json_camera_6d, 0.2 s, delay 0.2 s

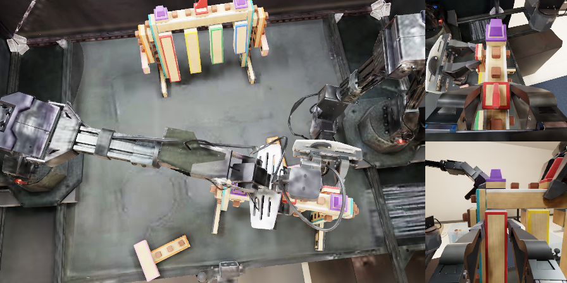R 250 100 712, -16 81 -56, -99 -15 7, 31. L 161 112 658, 71 33 62, -16 94 -31, 31. Camera 910, -1 -32 -95
{"right": {"position": [0.250, 0.100, 0.712], "rotation": [0.024, -0.563, -0.826, -0.986, -0.148, 0.071], "gripper": 0.031}, "left": {"position": [0.161, 0.112, 0.658], "rotation": [0.686, -0.125, -0.717, -0.159, 0.936, -0.315], "gripper": 0.031}}

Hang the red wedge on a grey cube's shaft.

{"right": {"position": [0.250, 0.103, 0.711], "rotation": [0.025, -0.562, -0.827, -0.987, -0.148, 0.071], "gripper": 0.000}, "left": {"position": [0.157, 0.116, 0.679], "rotation": [0.723, -0.109, -0.683, -0.157, 0.936, -0.316], "gripper": 0.000}}
